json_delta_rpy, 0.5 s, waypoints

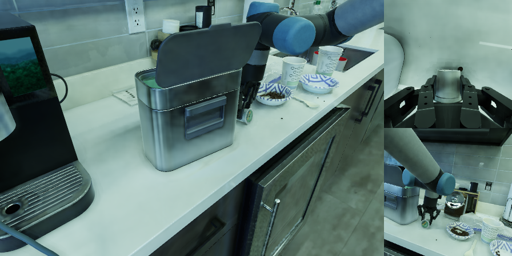R 628 86 34, 0 9 -100, 42 -90 -8, 33. Camera 98 535 405, 75 -38 -54, -46 -89 0

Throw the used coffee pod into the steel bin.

{"arm": {"position": {"x": -0.4, "y": -0.6, "z": 110.7}, "rotation": {"roll": -1.1, "pitch": 0.0, "yaw": -4.0}, "grip": 0.00}}
